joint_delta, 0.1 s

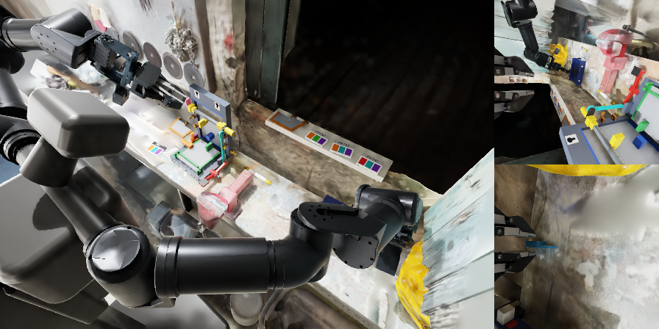R joints 92 -133 -66 -37 105 -44 -36, 565 -544 38, 33 8 -94, -23 97 0, 20. L joints 48 106 77 -137 -61 -43 -4, 351 77 369, 40 -74 -54, 88 47 0, 20. Camera 12 -461 824, 48 41 -77, 65 -76 0

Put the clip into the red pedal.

R507494499510499505496501 L500500500500500500500501
